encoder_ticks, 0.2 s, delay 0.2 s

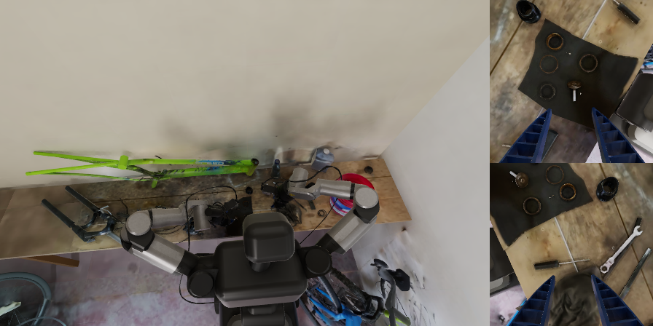R joints 73 -139 -86 -125 76 -56 86, 329 -131 127, 11 28 -95, 93 -36 0, 45. L joints 51 136 53 -145 80 33 62, 283 115 108, 22 -38 -90, -85 -52 0, 50. Camera -99 45 1293, 51 -3 -86, -9 -100 -2
2875,462,1069,629,2911,1411,3023,45,2630,3590,2652,400,2958,2427,2754,50

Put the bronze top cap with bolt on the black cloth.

2875,462,1069,629,2911,1411,3023,45,2592,3590,2624,388,2956,2421,2742,51
